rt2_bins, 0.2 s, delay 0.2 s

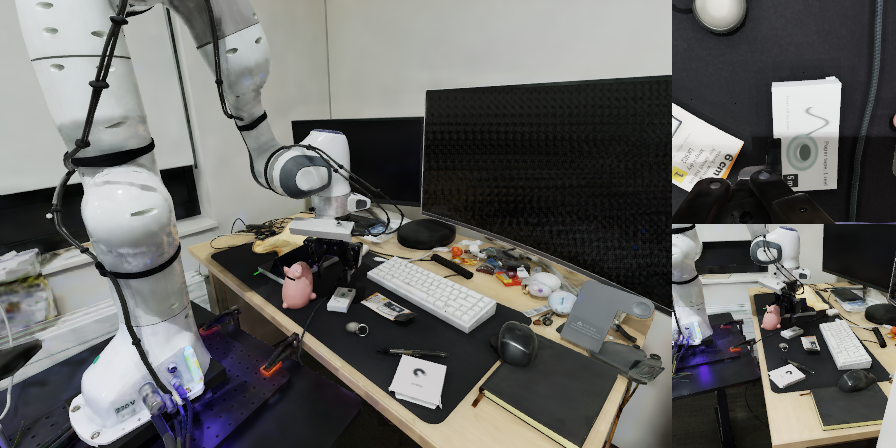R 361 -112 79, 0 2 -100, -28 96 2, 64. Camera -214 -557 488, 75 56 -35, 59 -81 -4

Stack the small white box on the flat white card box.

0 128 129 128 128 128 128 70
